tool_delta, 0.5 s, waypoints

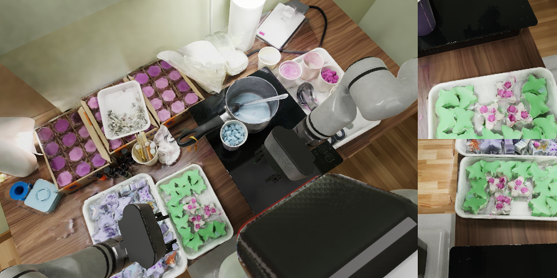R 141 642 139, -31 93 -18, -51 0 86, 51. L -99 643 -10, 36 91 22, 34 9 -94, 51. Camera 773, 0 95 32, 100 0 0

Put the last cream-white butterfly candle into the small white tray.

R500500500500500500501 L496503497500501497501
